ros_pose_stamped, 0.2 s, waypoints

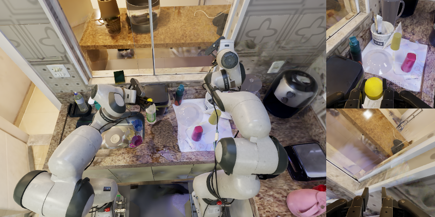R 676 -423 719, 77 -24 -60, 27 -72 64, 27. L 464 14 584, 28 -68 -68, -91 -40 2, 30. Camera -153 -37 1456, 54 -2 -84, -6 -100 -1
right_pose: {position: {x: 0.6764, y: -0.4234, z: 0.7189}, orientation: {x: 0.851, y: 0.272, z: 0.369, w: 0.256}}
right_gripper: {position: 0.0266}
left_pose: {position: {x: 0.4642, y: 0.0136, z: 0.5845}, orientation: {x: 0.770, y: -0.497, z: 0.330, w: 0.226}}
left_gripper: {position: 0.0297}

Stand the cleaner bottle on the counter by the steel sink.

right_pose: {position: {x: 0.7108, y: -0.4306, z: 0.7247}, orientation: {x: 0.838, y: 0.293, z: 0.365, w: 0.279}}
right_gripper: {position: 0.0260}
left_pose: {position: {x: 0.4639, y: 0.0049, z: 0.5463}, orientation: {x: 0.759, y: -0.508, z: 0.339, w: 0.227}}
left_gripper: {position: 0.0000}
